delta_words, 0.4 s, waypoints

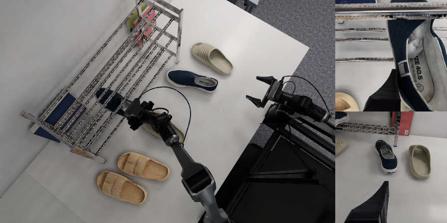R 406 1051 408, -79 37 50, 50 -9 86, 100. L -143 1051 285, -54 76 36, 56 1 83, 72. Camera 1193, 0 96 27, 100 0 0

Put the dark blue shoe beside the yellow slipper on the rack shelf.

R right 0 L left 19 down 8 away 11 tipaway 1 tipright 1 close 41
